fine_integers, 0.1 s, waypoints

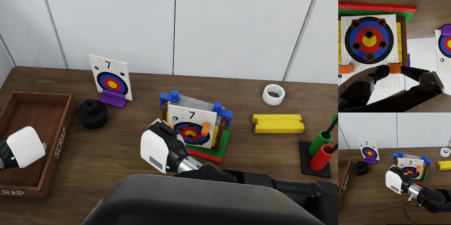R 449 40 142, 89 -13 -43, 17 99 4, 16, tips -5 125 180, -4 159 176, -14 122 115, -33 124 111, -52 128 109. L 451 451 28, 51 35 -78, 54 -84 -3, 9, tips 9 130 175, 7 157 173, 17 123 114, 36 124 110, 55 128 108. Camera -3 21 815, 61 2 -79, 4 -100 0
44891,4021,14167,1961,20099,-629,1585,-520,12486,17978,-435,15881,17598,-1412,12209,11461,-3330,12413,11124,-5214,12765,10898,45058,45136,2764,-26742,-7716,-9149,893,892,13027,17479,704,15714,17280,1713,12345,11421,3555,12387,11010,5493,12768,10777

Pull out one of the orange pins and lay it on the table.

44901,4123,14154,2060,20086,-654,220,-520,12483,17979,-435,15872,17594,-1410,12211,11453,-3329,12413,11120,-5214,12765,10898,44962,45074,2684,-26878,-7570,-9116,0,893,12975,17508,705,15724,17285,1712,12345,11419,3555,12388,11010,5493,12768,10777
